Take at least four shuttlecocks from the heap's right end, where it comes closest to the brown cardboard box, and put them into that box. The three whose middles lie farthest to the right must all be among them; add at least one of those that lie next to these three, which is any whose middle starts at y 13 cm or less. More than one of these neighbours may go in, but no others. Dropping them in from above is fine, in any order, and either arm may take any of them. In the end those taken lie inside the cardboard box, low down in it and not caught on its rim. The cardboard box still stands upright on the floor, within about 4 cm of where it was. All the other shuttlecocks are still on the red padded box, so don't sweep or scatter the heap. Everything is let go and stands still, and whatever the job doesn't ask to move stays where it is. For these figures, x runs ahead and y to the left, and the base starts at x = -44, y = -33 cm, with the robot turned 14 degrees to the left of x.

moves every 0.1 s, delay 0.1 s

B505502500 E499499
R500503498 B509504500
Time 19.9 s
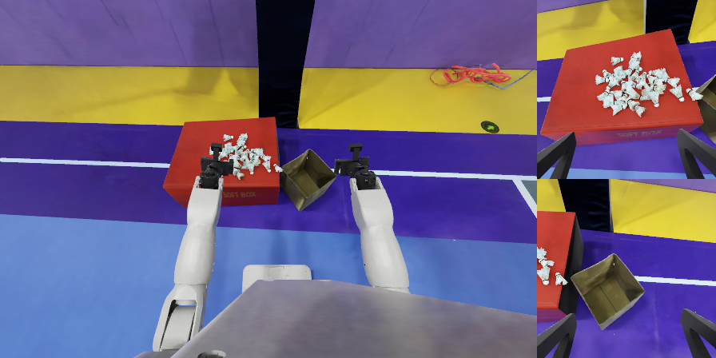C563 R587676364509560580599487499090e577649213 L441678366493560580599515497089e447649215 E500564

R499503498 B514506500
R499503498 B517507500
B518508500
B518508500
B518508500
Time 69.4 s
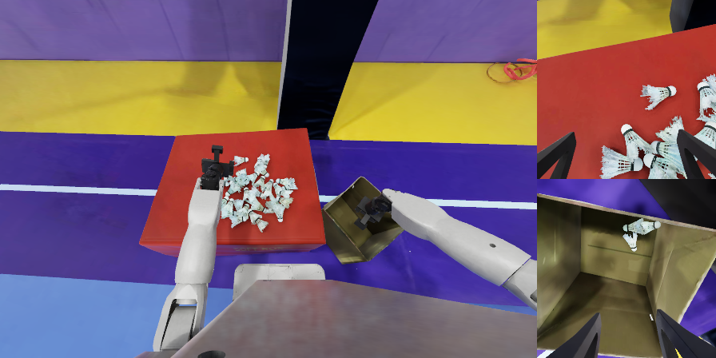C563 R607714310503600501425501566047e650607225 L441682367493560580599515497089e448649214 E500564

R426493504504479500500
R428494503504479499500
R428494504504480500500
R426494505504480501500
R427495505504480500500
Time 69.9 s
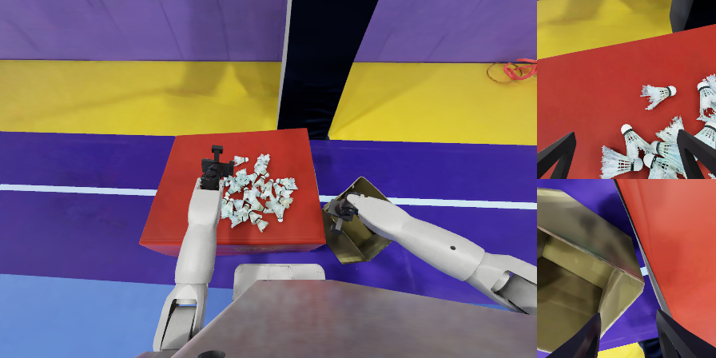C563 R573711310504600508406501535047e640617232 L441682367493560580599515497089e448649214 E500564

R427496505504480500500
R425496504504479501500
R426497504505479501500
R428498505505480501500
R428499504504480502500
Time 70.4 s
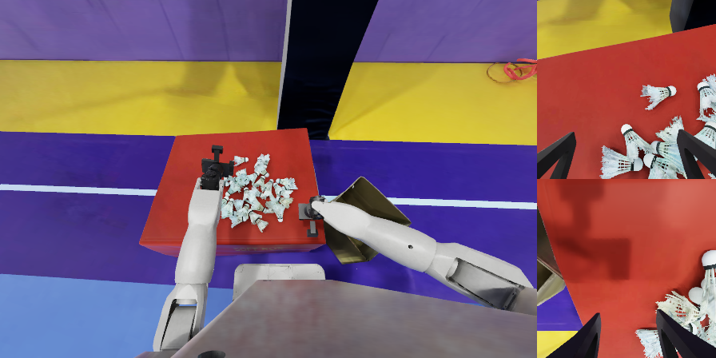C563 R540710310501599516400501498047e625627241 L441682367493560580599515497089e448649214 E500564

R438499505504483502500
R448499505503486502500
R465500504502491501500
R478500505502495501500
R490500503
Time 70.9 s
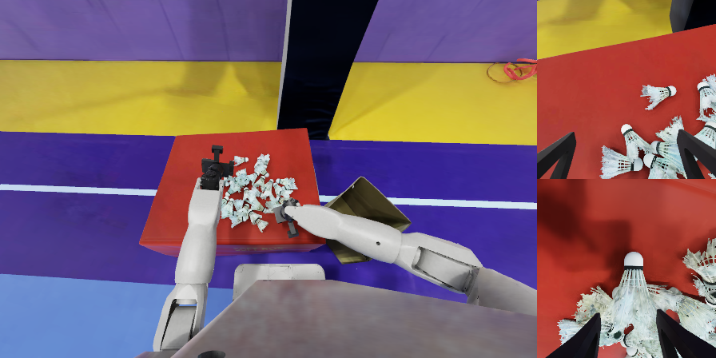C563 R515710310494598520404499474047e611632249 L441682367493560580599515497089e448649214 E500564

R496500502
hold
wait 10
R499517501499503499500
R498532501498506499500
R496540500498508499500
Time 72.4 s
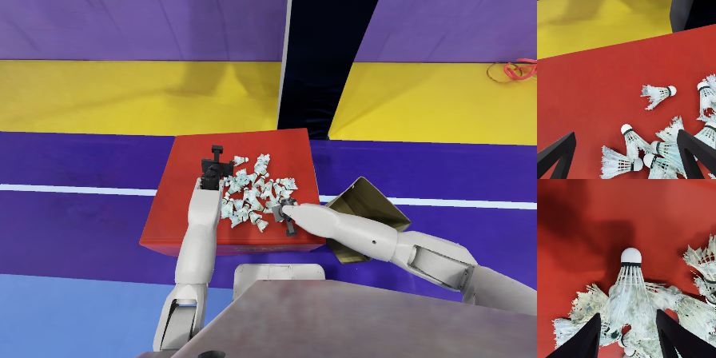C563 R514714312495598520403500475047e609633250 L441682367493560580599515497089e448649214 E500564

R496524498499505500500
R497525495
R498531497
R502531499
R500522497
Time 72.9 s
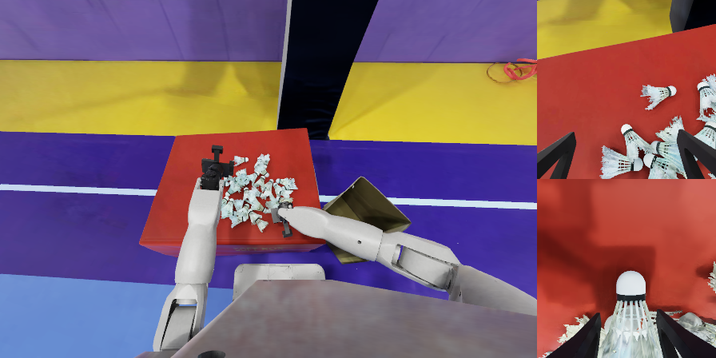C563 R514728313497598519402501480047e602636250 L441682367493560580599515497089e448649214 E500564

R499513498500501500495
R498509499500501500495
R498506499500500501495
R500504499500500501495
R501502499500501500495
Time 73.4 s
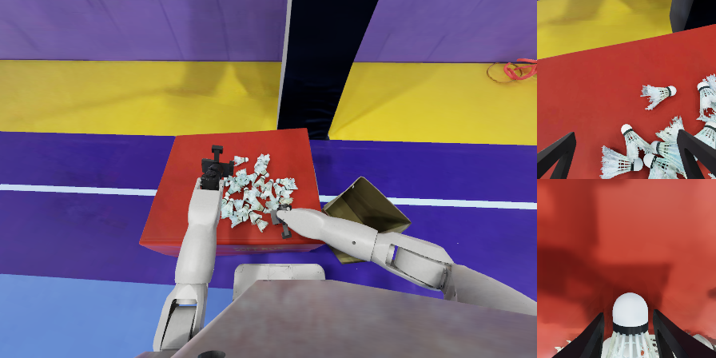C563 R513732312496598519402500480040e600637250 L441682367493560580599515497089e448649214 E500564

R502502499500501500495
R501502500500500500495
R501503499500500500495
R501502499500500500495
R501502499500500500495
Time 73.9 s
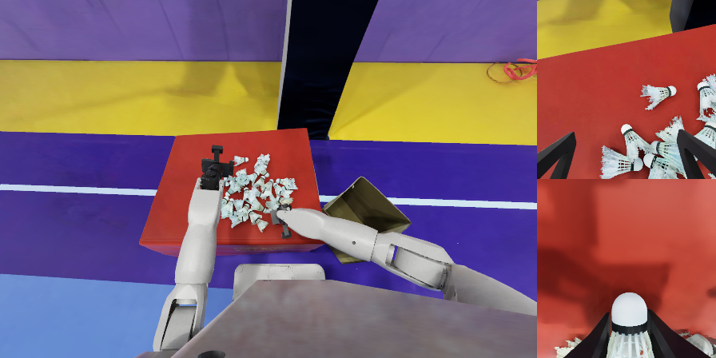C563 R513733312496598519402500480031e600637250 L441682367493560580599515497089e448649214 E500564

R500502499500500500495
R499501500500500500495
R500501500500500500495
R501492494500500500508
R502483489
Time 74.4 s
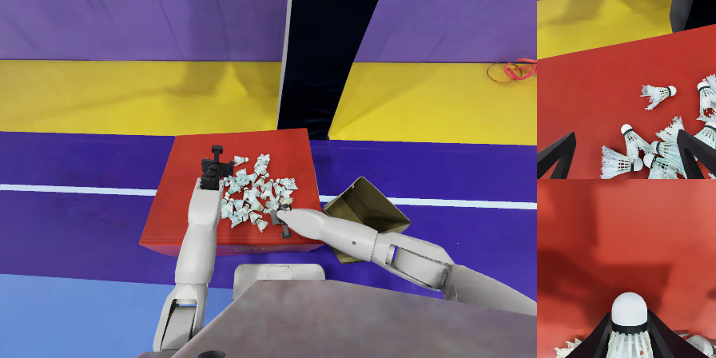C563 R513732312496598519402500480030e601636250 L441682367493560580599515497089e448649214 E500564

R505471486
R507463487
R512459493
R515461497
R512478499
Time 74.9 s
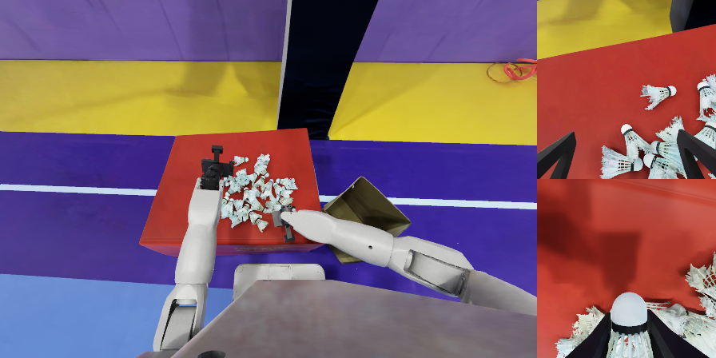C563 R515716307496598520402500481030e609634247 L441682367493560580599515497089e448649214 E500564

R507494500
R502501500
hold
hold
hold
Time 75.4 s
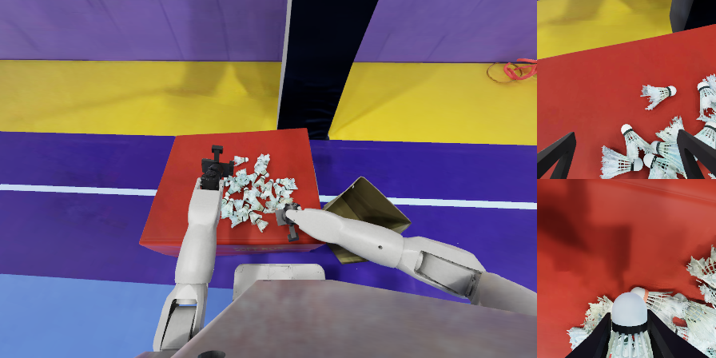C563 R518712307496598520402500480030e613632246 L441682367493560580599515497089e448649214 E500564

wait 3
R511500500499503500500
R523499500498505500500
R544499502497510499500
R560501501496513498500
R569502500495514497500
R571502498494515498500
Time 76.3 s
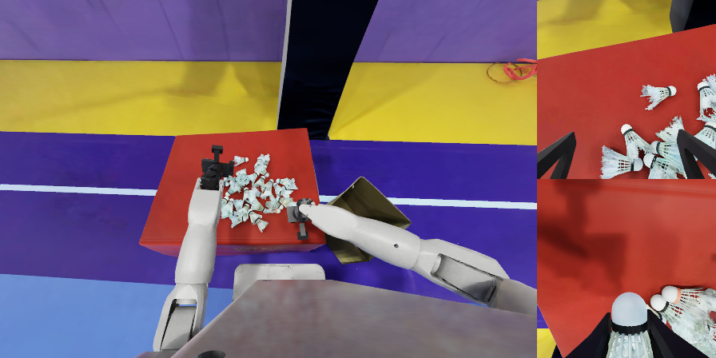C563 R533710307498599514400499494030e622628243 L441682367493560580599515497089e448649214 E500564

R570502498495515499500
R570503499495515499500
R570504497494515500500
R570505498494515500500
R571506499495515500500
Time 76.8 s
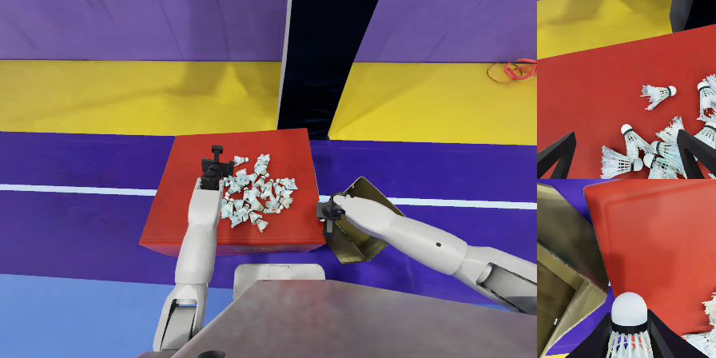C563 R564710307500600504402499519030e639617236 L441682367493560580599515497089e448649214 E500564

R573507499495515500500
R571507497495515500500
R571508498495515500500
R570509498495516501500
R570509498495515501500
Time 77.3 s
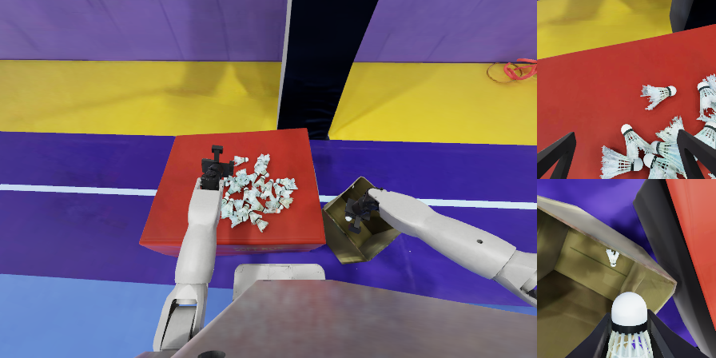C563 R596712307496600495410499544030e650606230 L441682367493560580599515497089e448649214 E500564

R561509498496512501500
R551508498496510501500
R533506498497507501500
R521505499499505501500
R509503499500502501519
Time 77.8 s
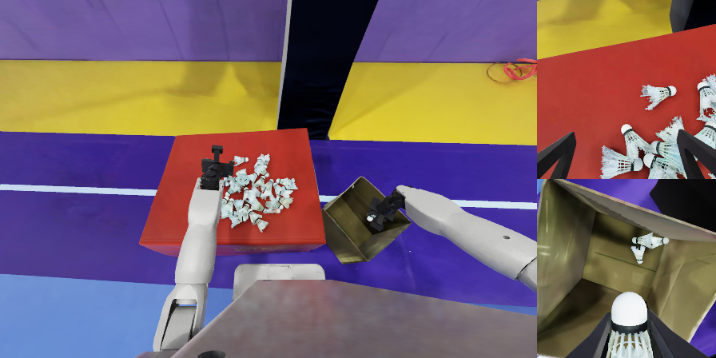C563 R621715307493599490420501559030e655600228 L441682367493560580599515497089e448649214 E500564

R504502499500501500519
R501502499500500500512e499504497
R501502500
R501502498
R499504497
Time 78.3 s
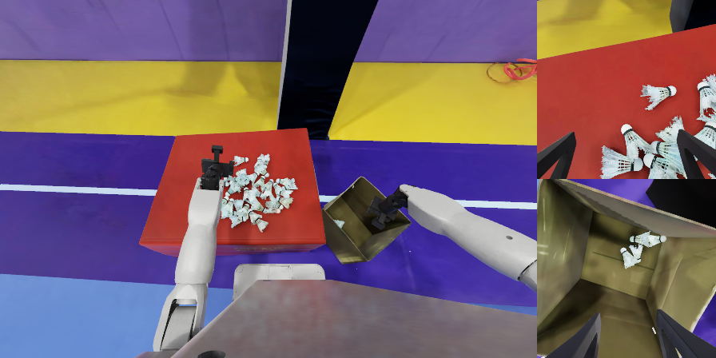C563 R622714308491599490420499561048e655600227 L441682367493560580599515497089e448649214 E500564

hold
hold
hold
hold
hold
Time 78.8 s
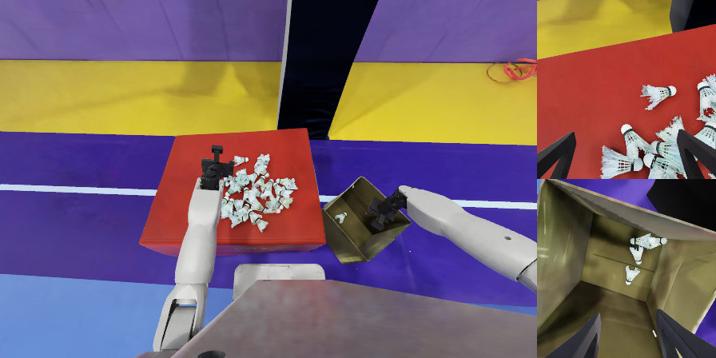C563 R621715307491599490420499561048e655600227 L441682367493560580599515497089e448649214 E500564

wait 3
R500493499500500500540
R500485497500500500540
R502473494500500499529
R504465493500501499510
R506465494
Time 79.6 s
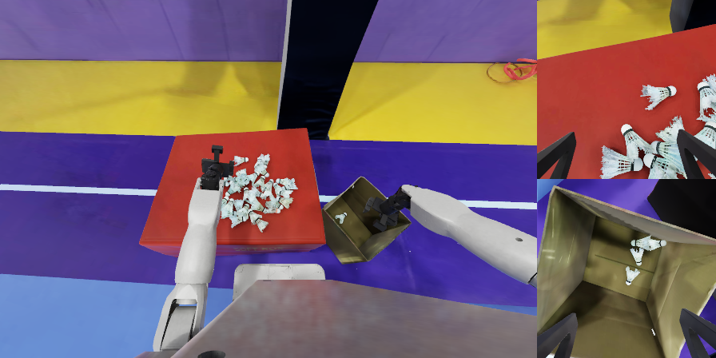C563 R620709305491599489420500560089e657597226 L441682367493560580599515497089e448649214 E500564

R505470494
R503480495
R501488496
R502495497
R501499498
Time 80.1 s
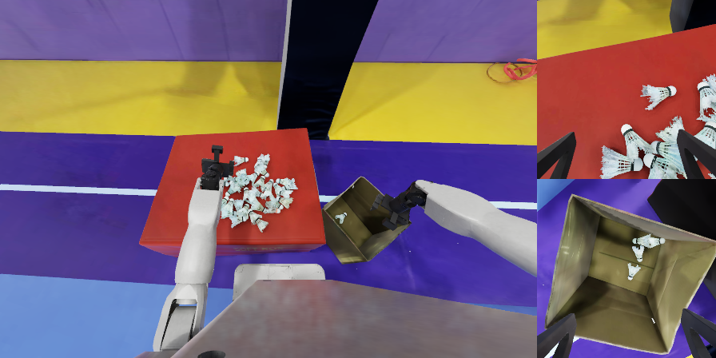C563 R622697304492599490420500560090e662588223 L441682367493560580599515497089e448649214 E500564

hold
hold
hold
hold
hold
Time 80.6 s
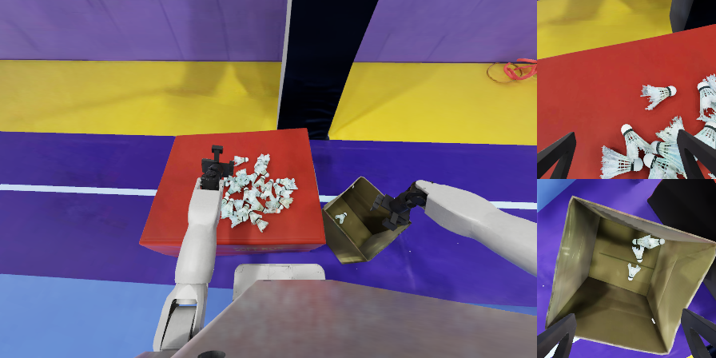C563 R622697303492599490420500560090e663587223 L441682367493560580599515497089e448649214 E500564

hold
hold
hold
hold
hold
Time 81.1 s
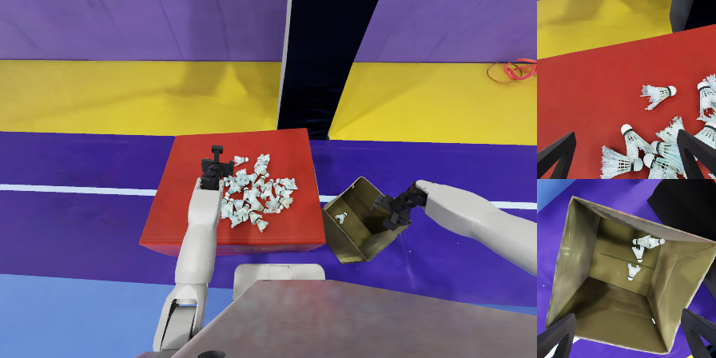C563 R622697303492599490420500561090e663587223 L441682367493560580599515497089e448649214 E500564

hold
hold
hold
hold
hold
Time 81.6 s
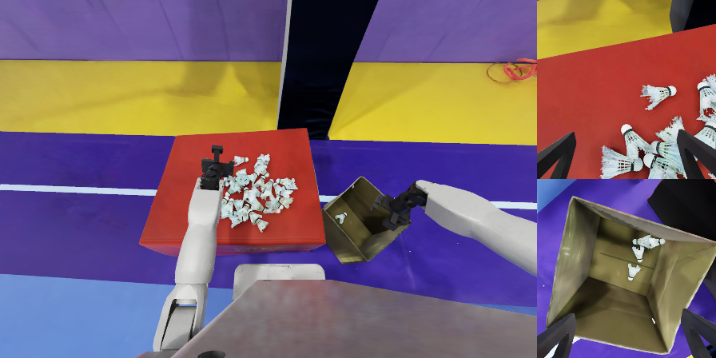C563 R622697303492599490420500561090e663587223 L441682367493560580599515497089e448649214 E500564

done
